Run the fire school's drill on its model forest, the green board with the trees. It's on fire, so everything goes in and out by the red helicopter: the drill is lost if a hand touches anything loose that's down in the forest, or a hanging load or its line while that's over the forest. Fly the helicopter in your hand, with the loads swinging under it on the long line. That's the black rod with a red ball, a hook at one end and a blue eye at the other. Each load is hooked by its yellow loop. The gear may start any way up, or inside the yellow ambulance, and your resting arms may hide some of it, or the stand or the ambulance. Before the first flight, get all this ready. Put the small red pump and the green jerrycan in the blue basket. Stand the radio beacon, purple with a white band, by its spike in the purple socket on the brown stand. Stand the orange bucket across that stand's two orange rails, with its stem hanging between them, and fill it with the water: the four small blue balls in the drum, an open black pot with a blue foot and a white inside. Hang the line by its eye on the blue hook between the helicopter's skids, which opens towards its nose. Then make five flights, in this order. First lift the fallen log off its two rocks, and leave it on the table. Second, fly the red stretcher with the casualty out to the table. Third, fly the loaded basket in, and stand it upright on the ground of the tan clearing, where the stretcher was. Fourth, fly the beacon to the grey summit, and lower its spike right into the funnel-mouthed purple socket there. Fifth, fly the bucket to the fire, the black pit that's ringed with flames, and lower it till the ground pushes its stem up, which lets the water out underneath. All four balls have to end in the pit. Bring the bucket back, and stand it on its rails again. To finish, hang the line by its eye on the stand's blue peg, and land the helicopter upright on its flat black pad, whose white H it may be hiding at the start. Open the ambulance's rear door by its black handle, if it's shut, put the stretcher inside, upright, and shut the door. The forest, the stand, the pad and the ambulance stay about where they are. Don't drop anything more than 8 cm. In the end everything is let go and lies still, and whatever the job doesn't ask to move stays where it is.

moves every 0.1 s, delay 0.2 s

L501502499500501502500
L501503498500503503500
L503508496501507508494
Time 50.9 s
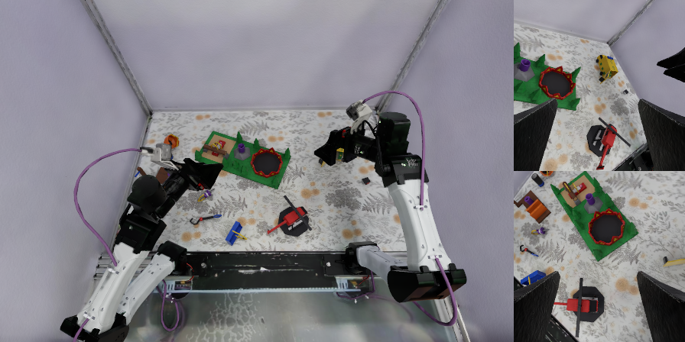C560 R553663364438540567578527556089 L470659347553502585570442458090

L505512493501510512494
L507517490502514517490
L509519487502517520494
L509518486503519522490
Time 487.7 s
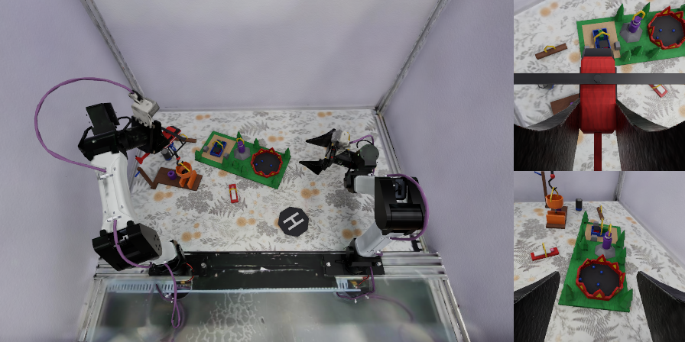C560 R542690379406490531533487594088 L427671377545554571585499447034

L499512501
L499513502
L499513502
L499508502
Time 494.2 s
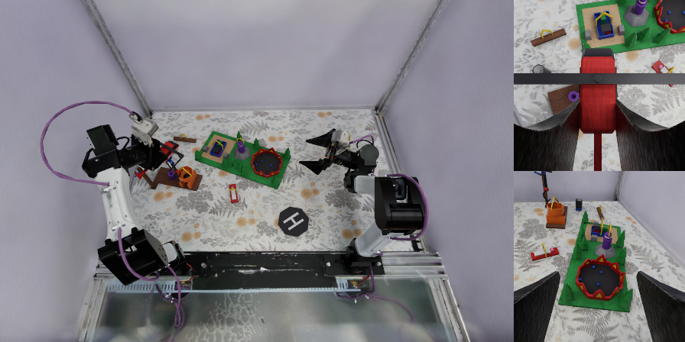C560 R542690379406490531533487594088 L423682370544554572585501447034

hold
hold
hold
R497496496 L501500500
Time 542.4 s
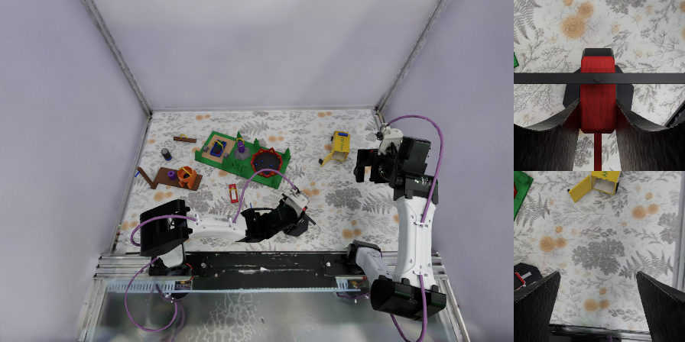C560 R591683355493566575600502507088 L535724331563554556567500425034

R499494506504497498500
R499494506504497498500
R499494506504497498500
R499494506504497498500
R499494506504497498500
R499494506504497499500
R498494506504497499500
R498494506503498499500
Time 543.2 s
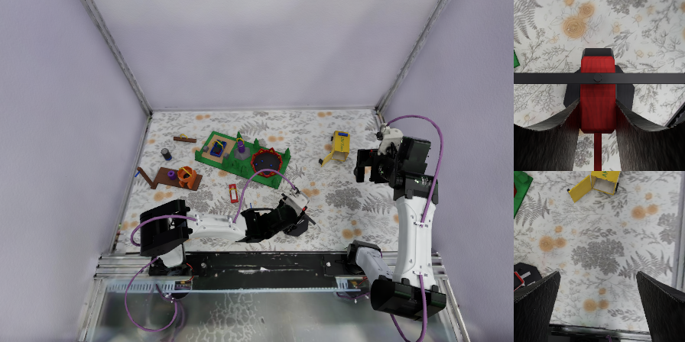C560 R591683355493566575600501508088 L534724331562554556567500426034

R499495505503499500500
R499495505503499500500
R500496505
R499496505503499500500
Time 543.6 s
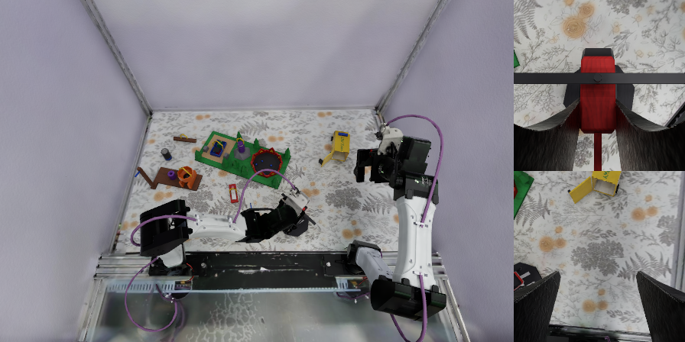C560 R591682356493565575600501509088 L534724331562554556567500426034

R499496505503499500500 L500501499
R499496505503499500500 L500503500
R499496505503499500500 L501506500
R499496505503499500500 L501509500
R499496504 L502509500
R499498503 L501511500
L502510500
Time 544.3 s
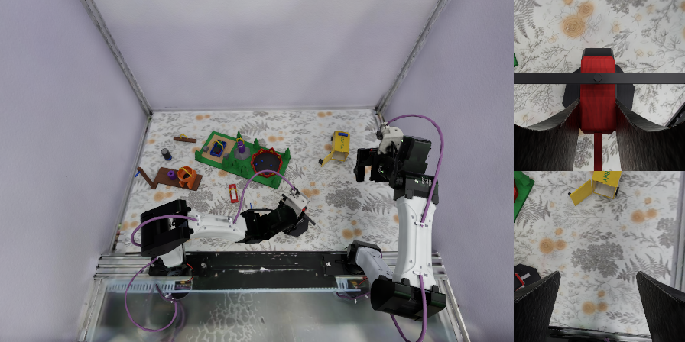C560 R591681357492564576600501509088 L534726331562554556567500426034

L502508501
L502509501
L502510501
L502509500
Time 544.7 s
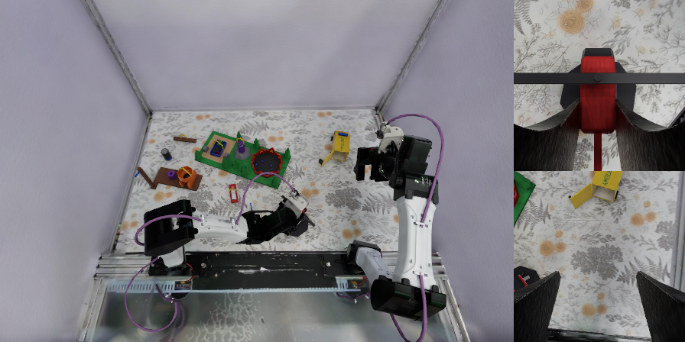C560 R591681357492563577600500510088 L535728331562554556567500426034

L502509500
L502508500
L502505501
L501504501
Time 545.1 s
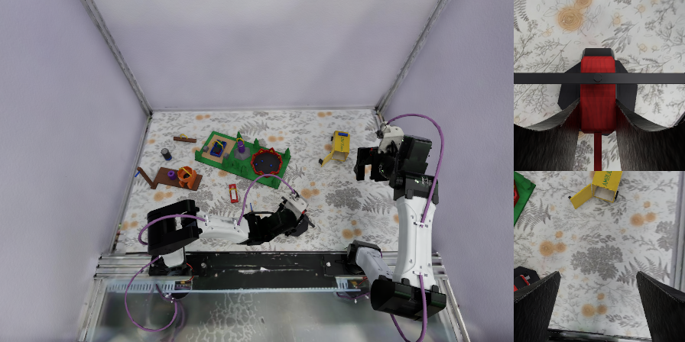C560 R591681357492563577600500510088 L535731330562554556567500425034

L500504500
L499504500
L499504500
L500504500
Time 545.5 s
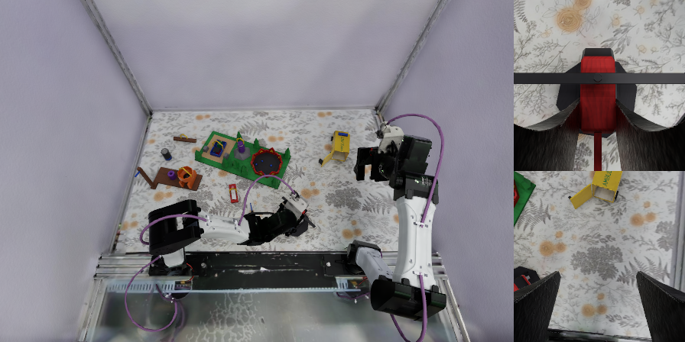C560 R591681357492563577600500510088 L535731331563554556567500426034

L499504500
L500504500
L500504500
L499504500
L500504500
L500504500
L500504500
L500504500
L499504500
L499503500
L499503500
L499503500
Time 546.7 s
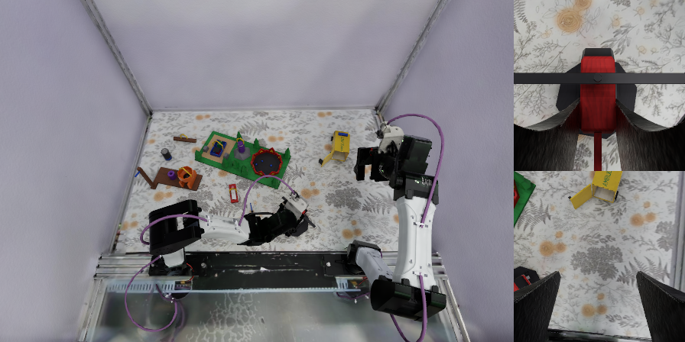C560 R591681357492563577600500510088 L535731331563553557567500426034

L499503500
L499503500
L499503500
L499503500
L499503500
L499503500
L499503500
L499503499
L499503499500501501520
L499503499500501501520
L499503499499501501519
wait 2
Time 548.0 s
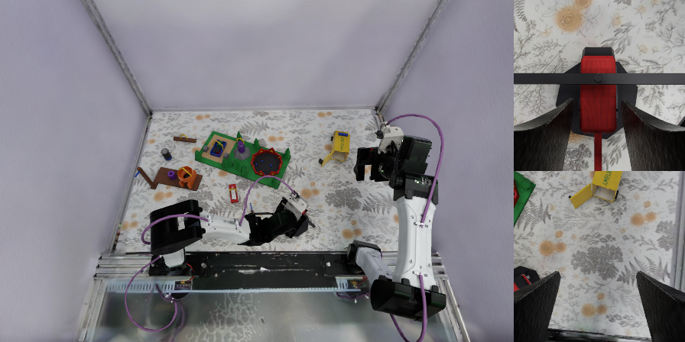C560 R591681357492563577600500510088 L535732331562554557567501426053

L500499498
L500499498
L500499498
L500499498
L500498498
L500499498
L500498499
L500498499
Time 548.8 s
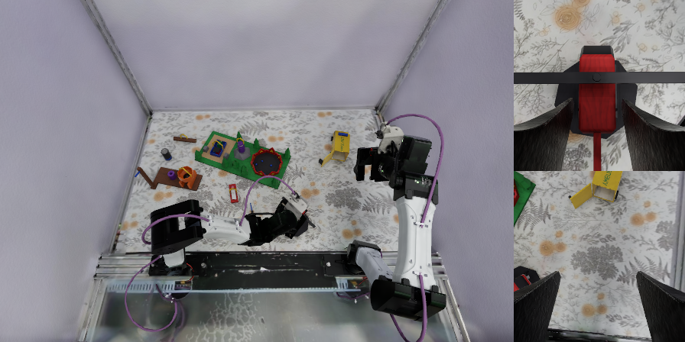C560 R591681357492563577600500510088 L536732330563554556567500425053

hold
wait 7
L499498500
L500498500
L500498500
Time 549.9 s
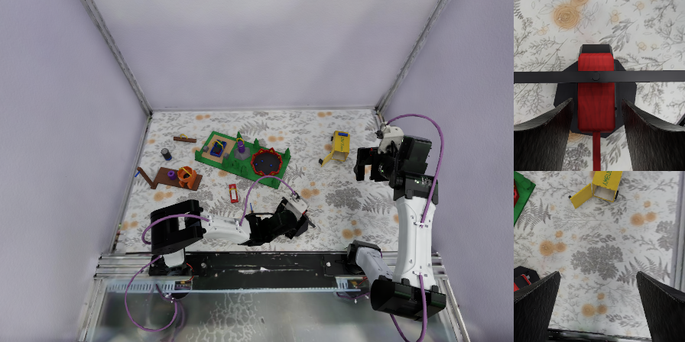C560 R591681357492563577600500510088 L535732330563555556566500425053

L500497500
L500497500
L500498500
L500497500
L500497500
L500497500
L500497500
L500497501
L499495499
L498492498
L494485495
L491479493
L487473490
L484470487
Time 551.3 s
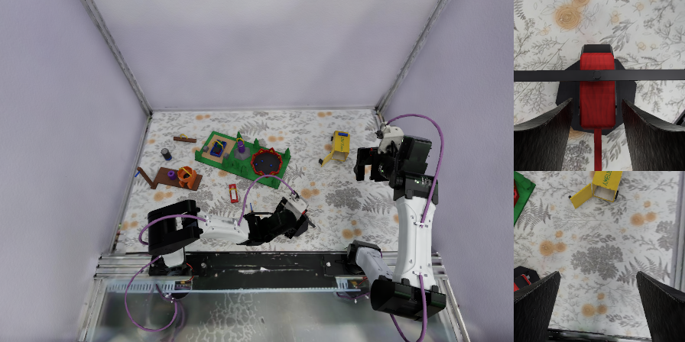C560 R591681357492563577600500510088 L534729330563554555566500425053

L480472488499497502500
L478473490498496504500
L477481496495492505500
L479486500491490506500
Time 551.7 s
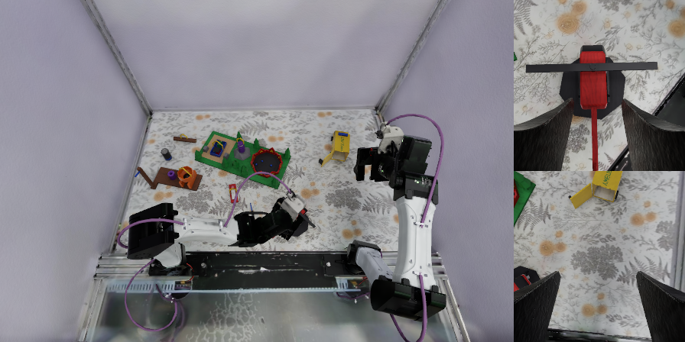C560 R591681357492563577600500510088 L530719325565554554565498424053

L481493506487486506495
L481499509484484506495
L480504512481483507494
L479508513479482507500
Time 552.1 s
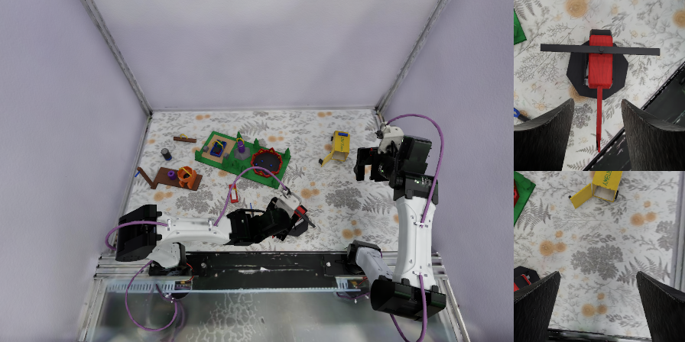C560 R591681357492563577600500510088 L525716323558561554570496429051

L480510510478483507495
L480514508477483508500
L479517506476484509495
L480516506476484509500
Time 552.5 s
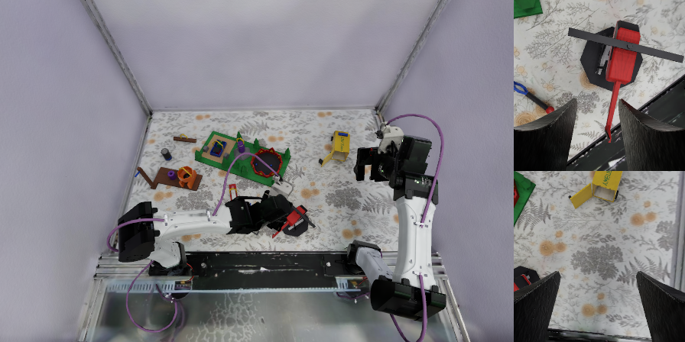C560 R591681357492563577600500510088 L518717328545574549582487445044

L481514506477484508495
L481513506477484508500
L481512505477484508495
L480512506476484508500
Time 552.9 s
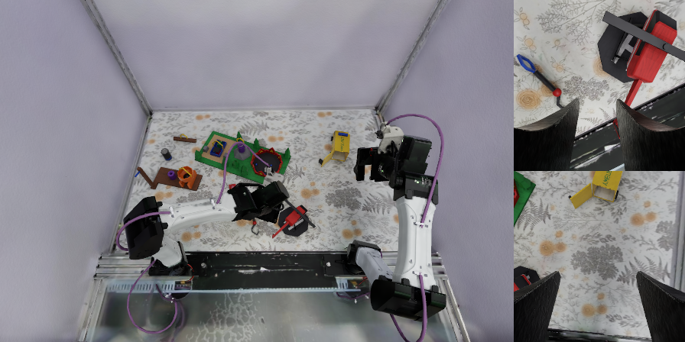C560 R591681357492563577600500510088 L513720330533586538591483462039

L480512505476484508500
L480512504476484508500
L480511503476484508500
L480511503476484508500
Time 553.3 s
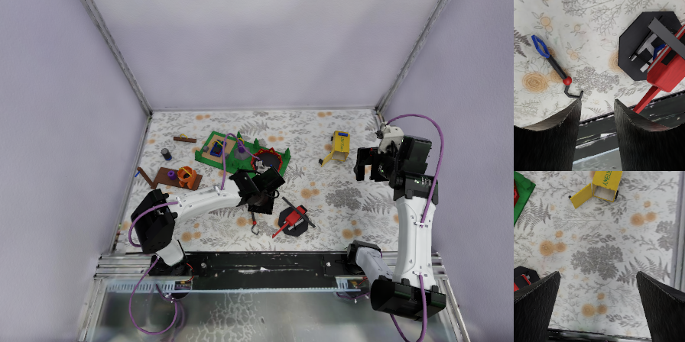C560 R591681357492563577600500510088 L507723333522595524597482481036

L480510503476484508500
L480510503476484509500
L481511501477485508500
L483511500479487508500
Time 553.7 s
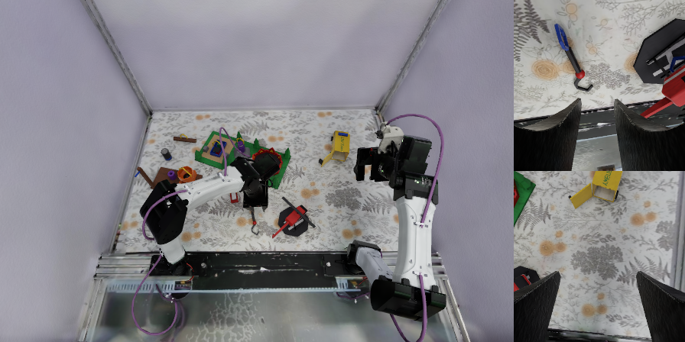C560 R591681357492563577600500510088 L501725336514599507599486500036

L486509497483490506500
L491508496487493505500
L494507496490495503500
L496508498491495503500
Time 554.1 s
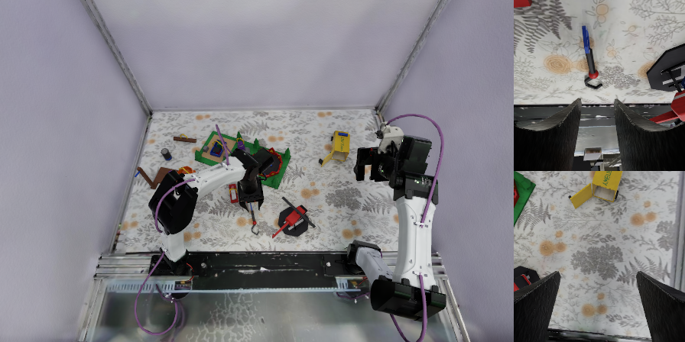C560 R591681357492563577600500510088 L497728337509599494599492512036

L496510499492495503500
L496511499493496503500
L497511498495497503500
L497509498496498503500
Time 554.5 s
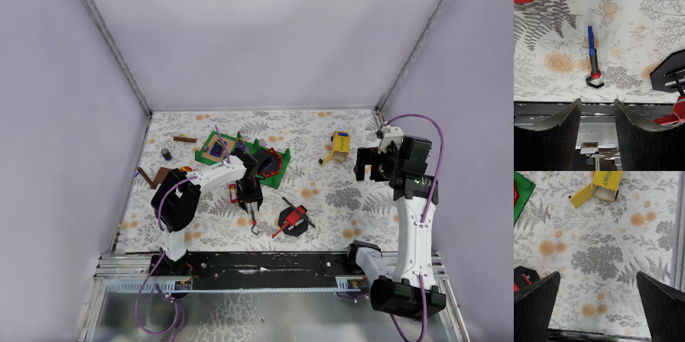C560 R591681357492563577600500510088 L497730337508599490599493514036

L497509498496498503500
L497509498496498503500
L497509498496498503500
L497508498496498503500
L497508498496498503500
L497508498496498503500
L497508498496498503500
L497508498496498503500
L497507498496499502500
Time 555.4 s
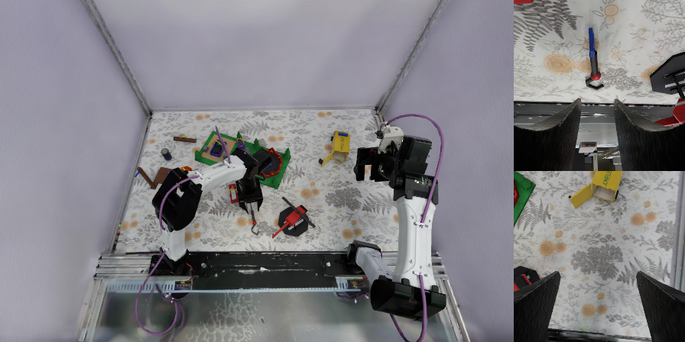C560 R591681357492563577600500510088 L497731337508599489599494516036

L497503499
L498499499
L498498499
L498498499
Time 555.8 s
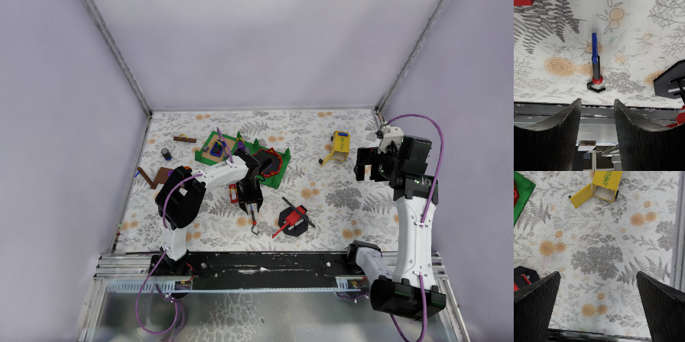C560 R591681357492563577600500510088 L497733336507599486598496517036

L498498499
L498498499
L498498499
L498498499
L498498499
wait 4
L499501499
L499504499500499500500
L500511498
L500518496500498499500
L499518495
L501520496
L504518499
L505518499
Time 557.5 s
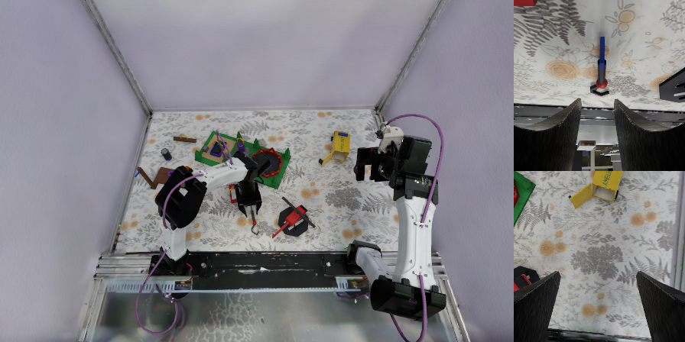C560 R591681357492563577600500510088 L496736335506599485598497518036

L503518498
L503518497
L503517496
L503516496
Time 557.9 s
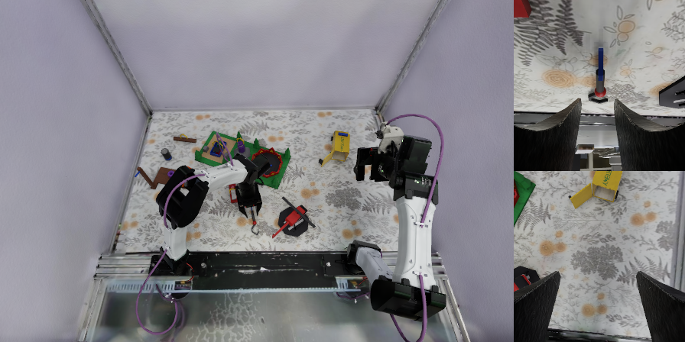C560 R591681357492563577600500510088 L496739335507599486598495519036

L503515496
L502515496
L502513496
L501511495
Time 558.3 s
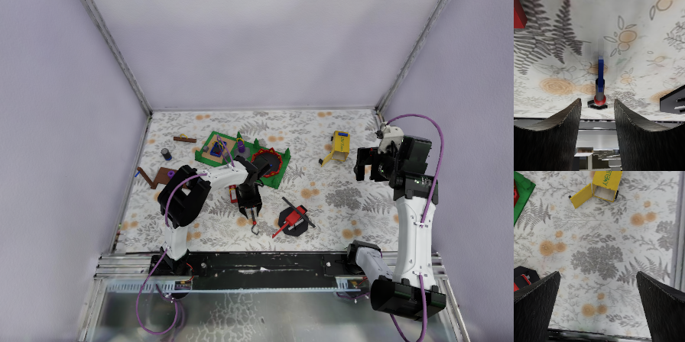C560 R591681357492563577600500510088 L496742336508599486598495519036

L502509496
L501508496
L501507495
L501507495
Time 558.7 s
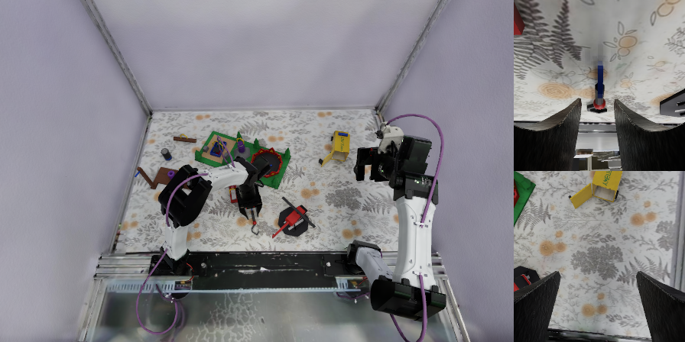C560 R591681357492563577600500510088 L496742336508599486598495520036

L501507495
L501507495
L501507495
L501507495
L500507495
L500505497
L501502499
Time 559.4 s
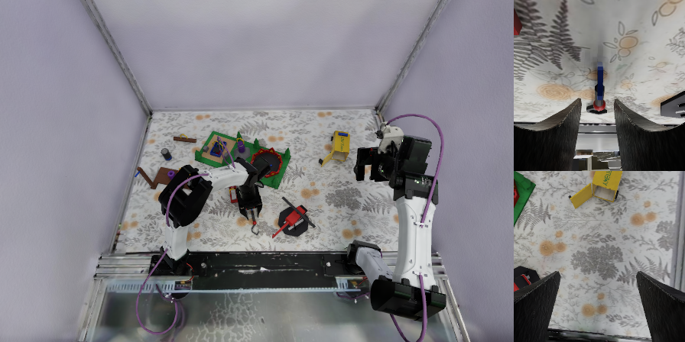C560 R591681357492563577600500510088 L497743335508599486598495520036

hold
hold
L501500501501500500464
L500500500501500500464
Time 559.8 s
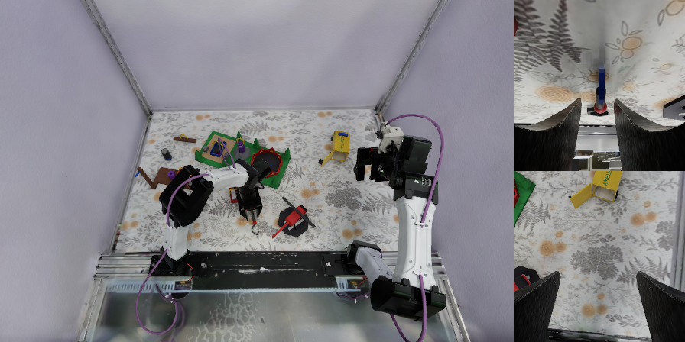C560 R591681357492563577600500510088 L497744334507599486598495519036

L500500501501500500478
L499500500501500501492
L499501501501500501492
L499501501501500501492
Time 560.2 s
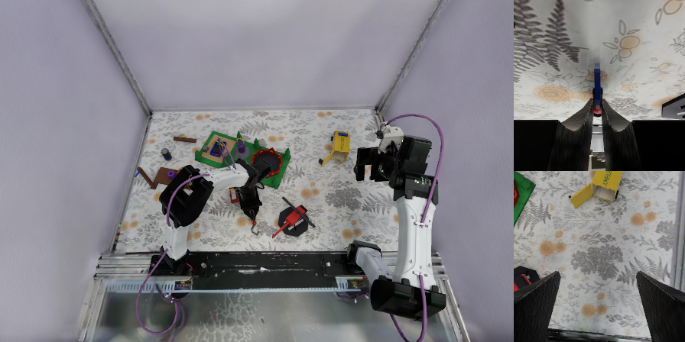C560 R591681357492563577600500510088 L497744334508599486598495520009

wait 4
L499497500
L499494500
L499486501
L499477501
L493468503503499502492
L487458505506497503492
R495501500 L477454510511495505492
R489503499501500500500 L468453513515493506492
R489504499 L470463512513493506492
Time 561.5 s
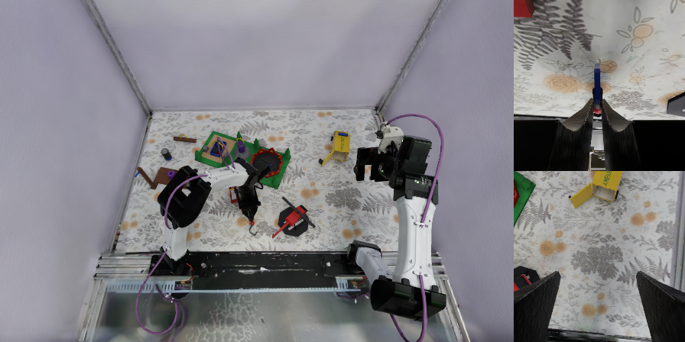C560 R591681357492563577600500510088 L494739333504599487598499521009

R480508499503501500496 L462470512513491509492
R473509500505503500500 L454477509513490512492
R472510501505503500500 L455480506511491512492
R471509502506505501493 L455478508512491512492
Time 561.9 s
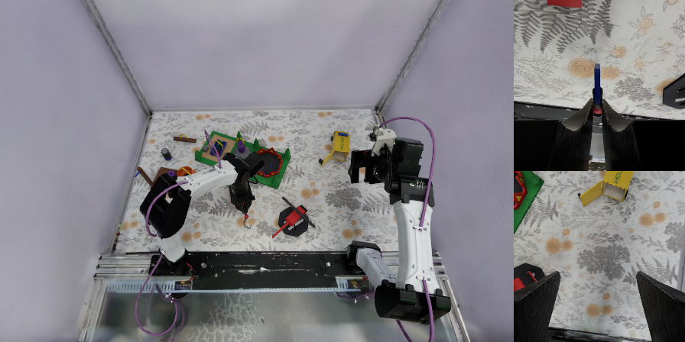C560 R585683356489563577599501514086 L488731337501600499597499526009

R474507505507508501494 L458478509513491511492
R470510506508509502495 L455479509513491511492
R478506506507508502500 L462483507511492510492
R480505508508510502494 L462483507511492510492
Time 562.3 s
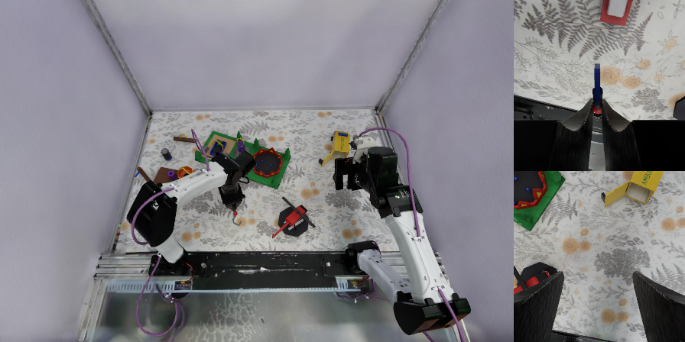C560 R570688353483560578598501521079 L476726339490599511594506534009

R478504509508511502494 L461485508512492510492
R469507508509509502500 L455486508512491511492
R475506507507508502500 L462486508511492509492
R478507509508510502494 L461487508512493510492
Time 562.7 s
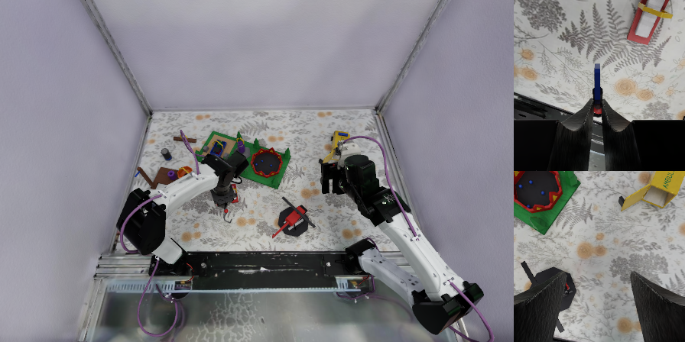C560 R559692353482556580598501522074 L468723340482597519591509540009

R476506509509511502494 L460490508512493511492
R469508508510510502500 L454491509513492512492
R475505507508508502500 L463490510512492509492
R477505508508509503494 L463490512514493509492
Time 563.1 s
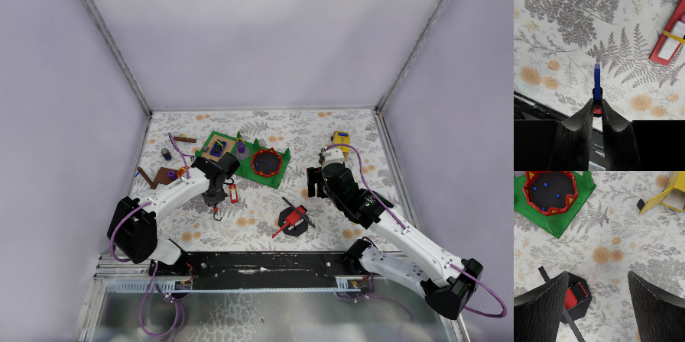C560 R548696352482554582598501522068 L458722341473593525587513547009

R475504508509509503494 L463491513515493509492
R468505507510509504495 L457492514516492511492
R473504505509507503500 L464491514514493509492
R475506506509508503495 L465491515514494510492
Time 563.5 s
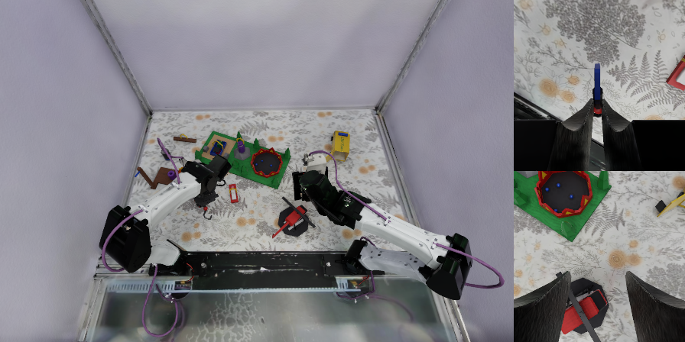C560 R537701352482551584598500521063 L448722342464588530583515554009

R474503507510508504500 L463491515515494510492
R466506506510507504500 L457491514516494512492
R473505505508506503500 L464490513514495510492
R472501506509507504500 L464488515514495511492
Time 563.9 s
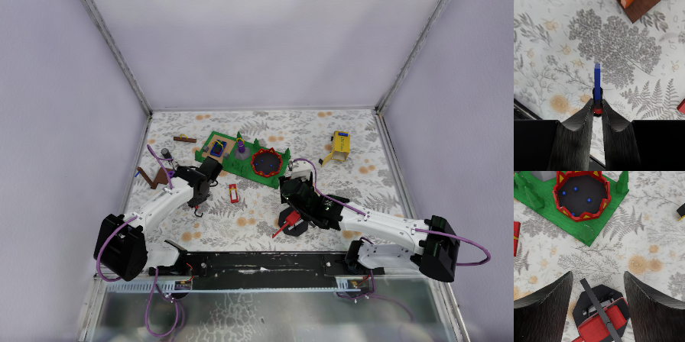C560 R527706352482548586598499521059 L439722344456582536578515561009

R469497507510507505500 L463489516515495511492
R460498506511506505500 L457490515516493513492
R466493507510506506500 L464489512514495511492
R465489508511506507500 L465486515514495512492
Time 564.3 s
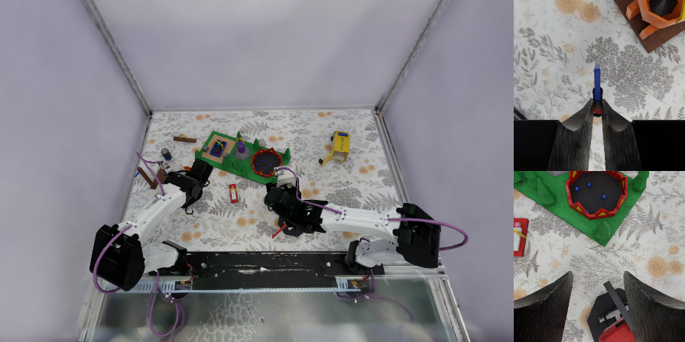C560 R518713351483546587598496521059 L429723345448575541573514567009

R463487508511506508500 L463486516515494512492
R456491507512506508500 L457487515516493513492
R465492506510505506500 L464487513514494511492
R466494505510506506500 L465484514515494512492
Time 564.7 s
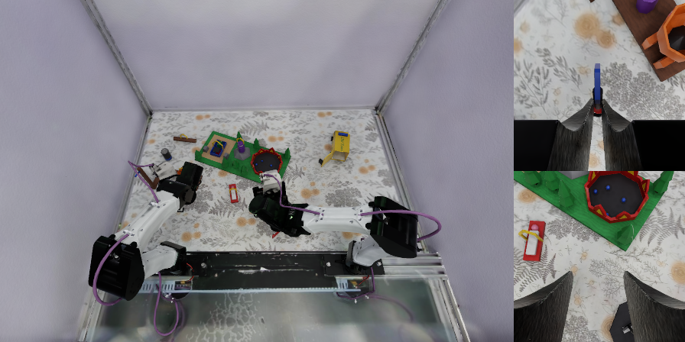C560 R506716351482541589598497521059 L420723347441567544568513572009

R464492506510506506500 L464483516516494512492
R456493506511505507500 L457485515516492514492
R465494504509505506500 L464484513514494512492
R467495504509505505500 L462481516516493513492
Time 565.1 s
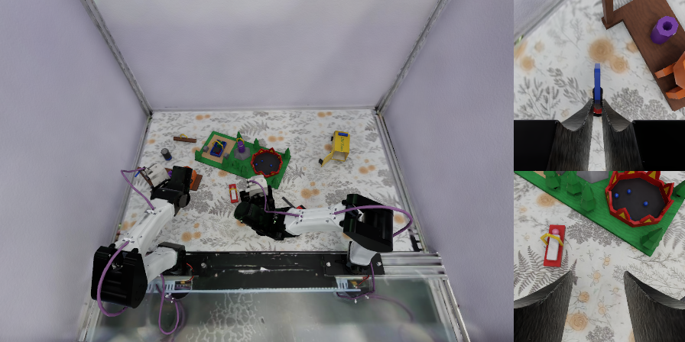C560 R497719351481537591598497521059 L412723349435560546564512576009

R466493504510505505500 L459479517518493514492
R464492504510505505500 L456480515518492514492
R473494503508505504500 L459478516518492514492
R483492503507505502500 L465475519518494513492
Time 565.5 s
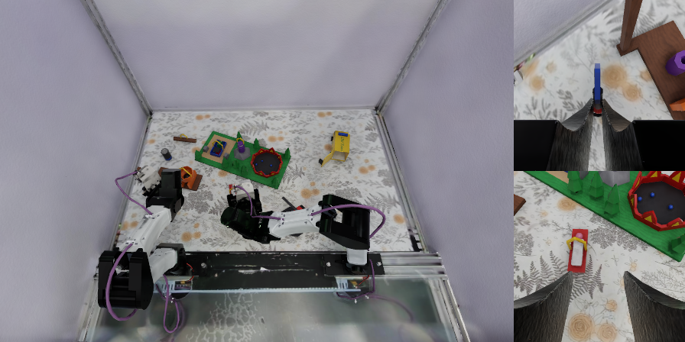C560 R484723350480532593598499522059 L400725350426549546557510581009

R489487505507505502500 L469476519516494512492
R491487505507505502500 L473478515515494510492
R493488503506504502500 L480478513512496508492
R496489503505504501500 L484479512511496507492
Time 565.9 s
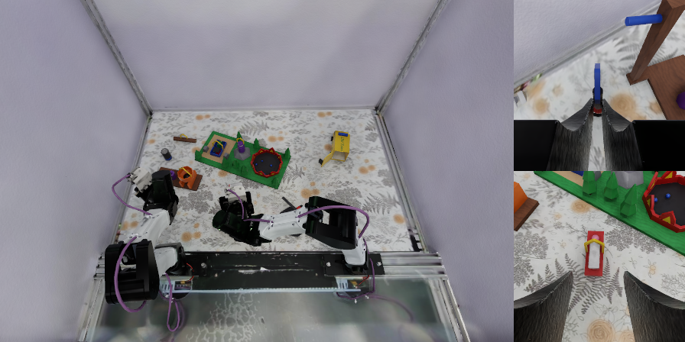C560 R480724350480530593598500521059 L393724353421539547554507584009

R498488503505504501500 L486481512510496506492
R498488503505504500500 L486485511509496506492
R498488503505504500500 L486485510508496506492
R499489503504504500500 L487484507508496505492
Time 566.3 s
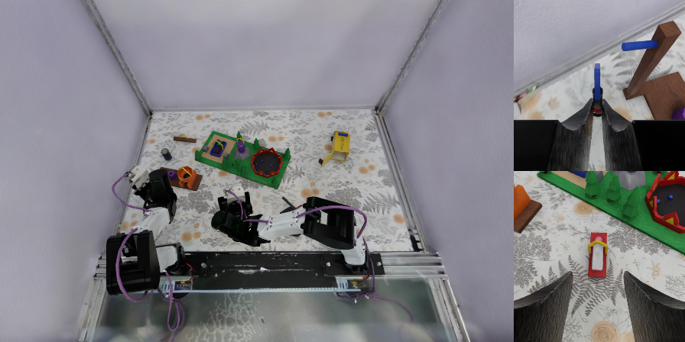C560 R479724350480529594598501521059 L390723357419534548552504585009

R499489503504504500500 L489484507507496505492
R499489503504504500500 L491484507507496504492
R499489502504504500500 L492486506506496504492
R499490502504504500500 L493485505506496503492
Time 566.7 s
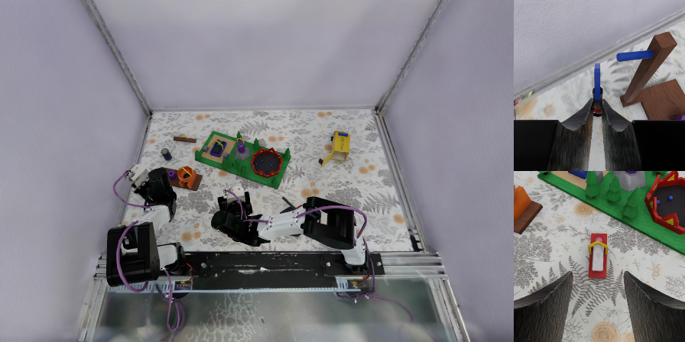C560 R479724350480529594598501521059 L388723359418531548552503586009

R499490502504504500500 L493483505506497503492
R499490503504504500500 L493482505506497503492
R499490502504504500500 L493482505506497503492
R499490502504504500500 L494482505506497503492
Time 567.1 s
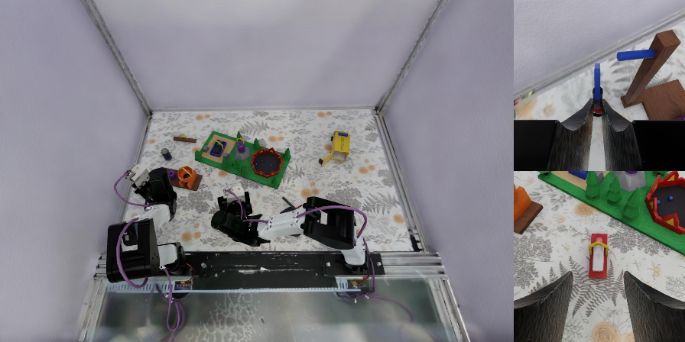C560 R478724351480529594598501521059 L388724359418531548551504586009

R499490502504504500500 L494482505506497503492
R499490502504504500500 L494482505506497503492
R499490502504504500500 L493482505506497503492
R500492502504504499500 L493482505506497503492
R503496501502503499500 L494483505506498503492
R504500501501502498500 L494483506506498503492
R504502501 L495483506506498503492
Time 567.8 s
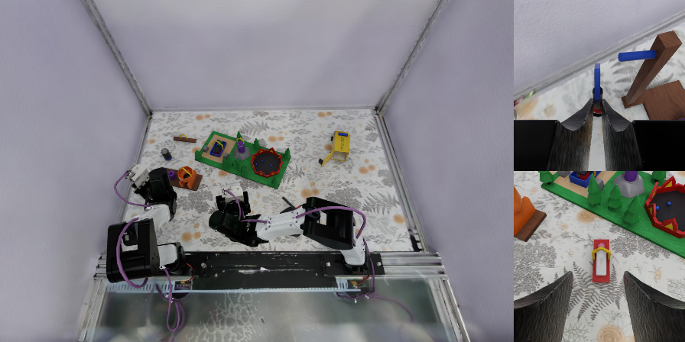C560 R477721351482525595598502518059 L388723359417531547551504586009

R504502501 L495484505505498503492
R503502501 L495485505505498503492
R503502501 L495485505505498502492
R503502501 L495485505505498502492
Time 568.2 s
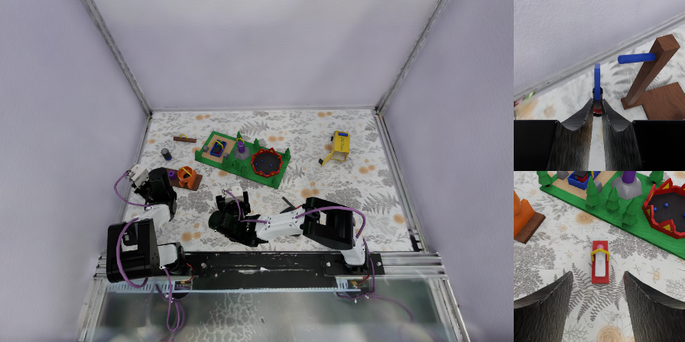C560 R477721351482525595598502518059 L388723359417530547550503586009

R503502501 L495486505505498502492
R503502501 L495486505505498502492
R503502501 L495486505505498502492
R503502501 L495486505505498502492
R502501501 L495486505505498502492
L496486505505498502492
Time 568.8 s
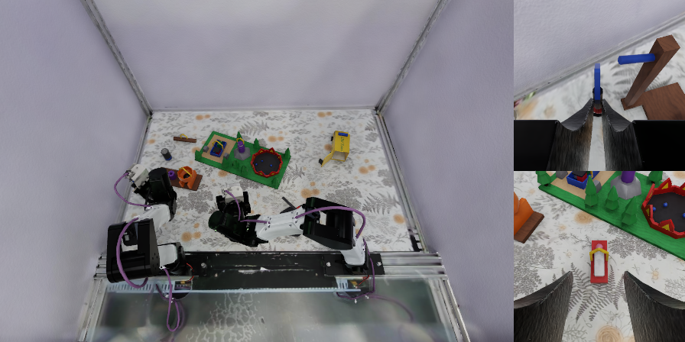C560 R478721351483525595598501518059 L388723359417530547550503586009

L496487505504499502492
L497490503503499501492
L498494502
L498494501
